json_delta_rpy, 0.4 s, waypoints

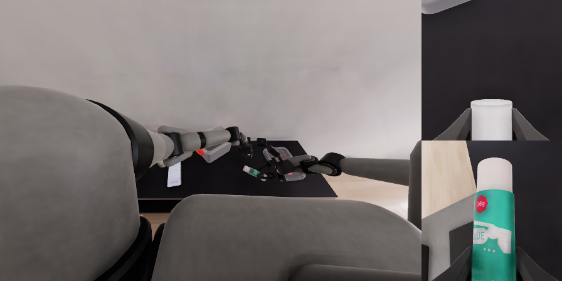R 333 -152 132, -8 86 -50, 87 -18 -45, 29. L 498 -155 71, 5 -52 -85, -98 13 -14, 26. Base. Camera 61 60 623, 70 2 -72, 4 -100 0

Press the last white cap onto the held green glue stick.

{"right": {"position": {"x": 0.1, "y": 0.1, "z": 0.0}, "rotation": {"roll": 0.0, "pitch": -0.1, "yaw": 0.0}, "grip": 0.00}, "left": {"position": {"x": -69.8, "y": 94.2, "z": 93.6}, "rotation": {"roll": 8.8, "pitch": 1.8, "yaw": -5.2}, "grip": 0.00}}
